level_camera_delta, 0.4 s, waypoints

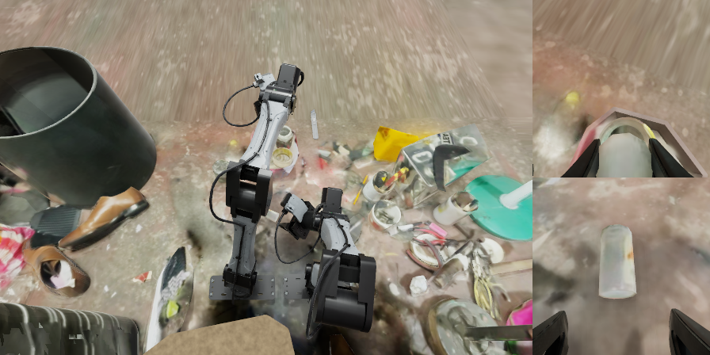R 52 861 333, -66 65 37, 48 0 88, 64. L -14 685 642, -29 74 61, 91 0 42, 29. Camera 923, -1 87 49, 100 2 0

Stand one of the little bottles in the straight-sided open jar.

R499499499499500500499 L497493508504499502488
